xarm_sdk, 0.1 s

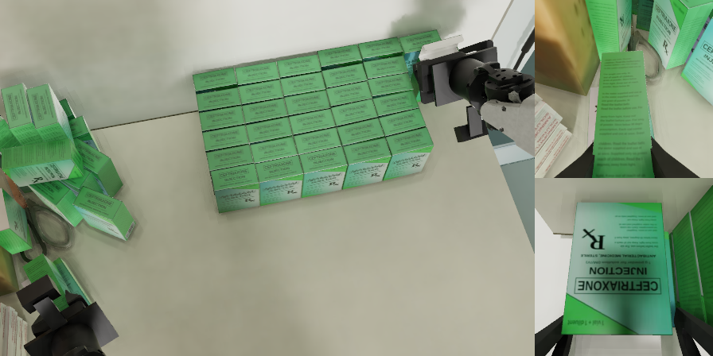R 696 -317 94, 74 7 -67, -11 99 -2, 76. L 429 314 72, 75 31 -59, 38 -93 -1, 29. Camera 171 68 1002, 39 -8 -92, -19 -98 0
right.set_servo_cartesian([696.3, -316.9, 94.3, -178.5, 48.0, -172.6])
right.set_gripper_position(721)
left.set_servo_cartesian([429.3, 313.6, 71.9, -179.3, -54.2, 21.5])
left.set_gripper_position(270)

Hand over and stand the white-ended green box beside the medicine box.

right.set_servo_cartesian([696.2, -317.0, 94.3, -178.5, 48.0, -172.6])
right.set_gripper_position(719)
left.set_servo_cartesian([429.3, 313.7, 71.9, -179.2, -54.2, 21.5])
left.set_gripper_position(224)
